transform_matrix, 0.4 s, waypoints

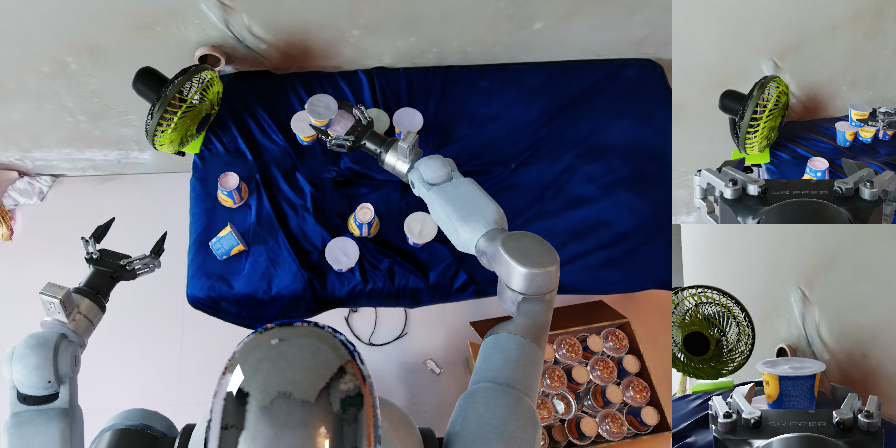R 744 3 94, 57 82 -3, 82 -57 1, 81. L 415 328 209, 91 -26 -31, -27 -96 2, 104. Camera -3 -31 1159, 41 0 -91, 1 -100 0
right matrix: 0.008 0.822 0.570 0.744 0.025 -0.570 0.821 0.003 1.000 0.007 -0.025 0.094; gripper: 0.081
left matrix: 0.302 -0.271 0.914 0.415 -0.062 -0.962 -0.264 0.328 0.951 0.023 -0.308 0.209; gripper: 0.104

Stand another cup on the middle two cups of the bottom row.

right matrix: 0.008 0.823 0.568 0.737 0.024 -0.568 0.823 -0.005 1.000 0.007 -0.024 0.095; gripper: 0.082
